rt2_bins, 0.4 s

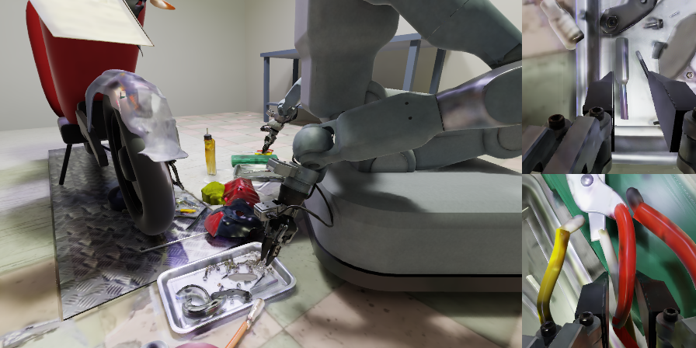R 165 -782 93, 42 -6 -90, -46 -87 -16, 18. L 180 226 88, 37 20 -91, 48 -88 0, 23. Camera 196 767 497, -1 -94 -33, -100 1 0

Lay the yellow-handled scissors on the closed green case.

0 134 114 112 132 126 112 255 128 128 128 128 128 128 198
